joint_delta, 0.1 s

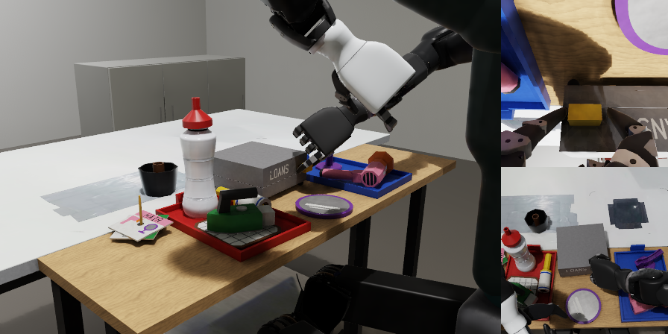R joints -72 -37 92 -16 -70 1 26, 435 -36 45, 64 6 -76, -10 99 0, 39, tips 21 67 204, 17 124 203, 3 69 135, -20 76 137, -43 84 138. L joints -115 49 -123 -34 112 5 45, 229 60 198, 24 -63 -74, -95 1 -32, 60, tips 4 74 186, 9 154 181, 20 97 133, 42 104 129, 65 111 125. Camera -164 746 349, 67 -68 -29, -72 -70 0

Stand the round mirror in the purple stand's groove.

R502499500476497508522507t500500500i500500500l500500500 L500500500500500500500502t500500500i500499500l500500500
